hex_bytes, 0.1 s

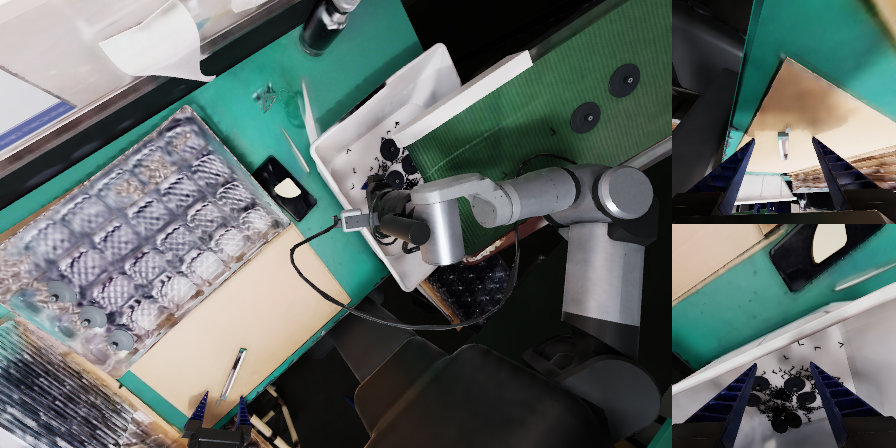R 326 650 -53, 0 100 -1, -19 1 98, 76. L -22 736 -540, 18 90 40, -92 0 40, 85. Camera 753, 35 93 -14, 93 -36 0

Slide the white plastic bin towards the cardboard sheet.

8207F680080180B80341E8008008008008008002BE
